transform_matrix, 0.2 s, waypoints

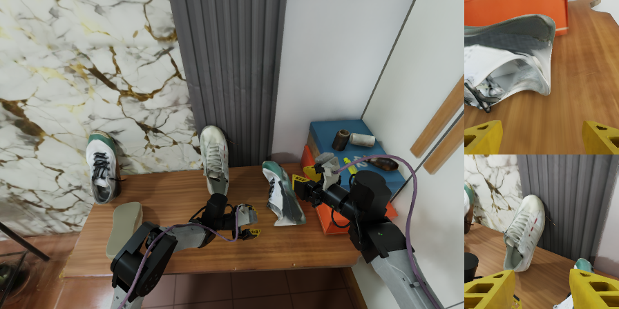R 341 -212 359, 84 51 -17, 52 -86 -1, 41. L 358 -106 77, 10 -94 -34, -98 -3 -21, 58. Camera -56 4 872, 69 -5 -72, -8 -100 -2
right matrix: 0.150 0.518 0.842 0.341 0.080 -0.856 0.511 -0.212 0.985 -0.010 -0.170 0.359; gripper: 0.041
left matrix: -0.187 -0.977 0.099 0.358 -0.353 -0.027 -0.935 -0.106 0.917 -0.210 -0.340 0.077; gripper: 0.058

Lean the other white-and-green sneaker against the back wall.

right matrix: 0.165 0.622 0.766 0.326 0.118 -0.783 0.611 -0.221 0.979 -0.010 -0.202 0.369
left matrix: -0.149 -0.983 0.106 0.363 -0.357 -0.046 -0.933 -0.126 0.922 -0.177 -0.344 0.059
